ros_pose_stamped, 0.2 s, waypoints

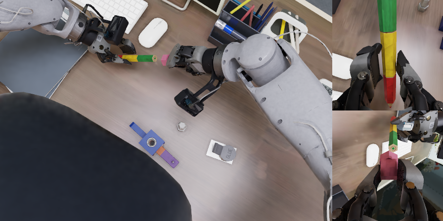R 420 78 240, -16 72 -68, -9 67 74, 23. L 391 206 139, 17 -82 -55, -98 -20 0, 20. Camera 194 -44 967, 15 9 -98, 54 -84 0
right_pose: {position: {x: 0.4201, y: 0.0780, z: 0.2403}, orientation: {x: 0.074, y: -0.912, z: -0.398, w: 0.058}}
right_gripper: {position: 0.0230}
left_pose: {position: {x: 0.3907, y: 0.2062, z: 0.1395}, orientation: {x: 0.681, y: -0.555, z: 0.370, w: 0.301}}
left_gripper: {position: 0.0199}

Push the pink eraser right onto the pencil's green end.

right_pose: {position: {x: 0.4207, y: 0.0877, z: 0.2372}, orientation: {x: 0.087, y: -0.908, z: -0.405, w: 0.059}}
right_gripper: {position: 0.0000}
left_pose: {position: {x: 0.3912, y: 0.2069, z: 0.1395}, orientation: {x: 0.682, y: -0.559, z: 0.366, w: 0.296}}
left_gripper: {position: 0.0003}
